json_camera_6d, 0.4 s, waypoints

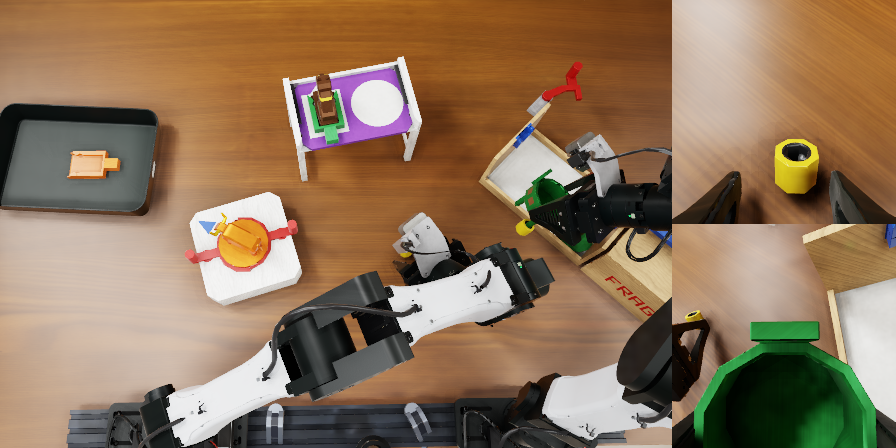R 309 -26 825, -61 -3 80, 73 -43 54, 64. L 118 54 909, -43 -27 86, 78 -60 19, 45. Camera 903, 0 -30 -95
{"right": {"position": [0.309, -0.026, 0.825], "rotation": [-0.329, -0.901, -0.284, 0.725, -0.433, 0.536], "gripper": 0.064}, "left": {"position": [0.118, 0.054, 0.909], "rotation": [-0.464, -0.751, -0.471, 0.775, -0.601, 0.195], "gripper": 0.045}}

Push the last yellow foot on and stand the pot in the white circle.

{"right": {"position": [0.310, -0.025, 0.826], "rotation": [-0.330, -0.900, -0.284, 0.722, -0.435, 0.539], "gripper": 0.052}, "left": {"position": [0.108, 0.047, 0.920], "rotation": [-0.440, -0.764, -0.472, 0.789, -0.580, 0.203], "gripper": 0.046}}
